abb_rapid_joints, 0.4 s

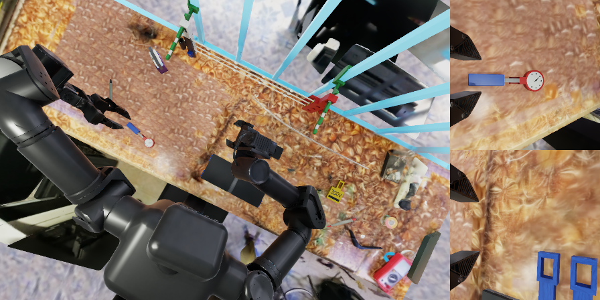R joints 127 -155 -113 -125 -162 -80 -78, 359 31 73, -2 41 -91, -100 -10 -3, 66. L joints 38 137 -51 -92 19 -63 4, 162 451 61, -7 -48 -87, -98 17 -2, 43. Camera 295 32 996, -1 -1 -100, 52 -86 0
T_ROB_R: MoveAbsJ [127.0,-154.8,-113.1,-125.4,-162.1,-79.8,-77.6], vmax, fine, tool0;
T_ROB_R: g_MoveTo 66.0;
T_ROB_L: MoveAbsJ [38.1,136.7,-50.8,-92.0,19.1,-62.5,4.2], vmax, fine, tool0;
T_ROB_L: g_MoveTo 43.0;

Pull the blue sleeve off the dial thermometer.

T_ROB_R: MoveAbsJ [127.0,-155.7,-113.9,-123.6,-162.6,-80.0,-77.8], vmax, fine, tool0;
T_ROB_L: MoveAbsJ [39.0,135.8,-49.7,-90.9,18.2,-63.0,3.5], vmax, fine, tool0;
T_ROB_L: g_MoveTo 44.1;
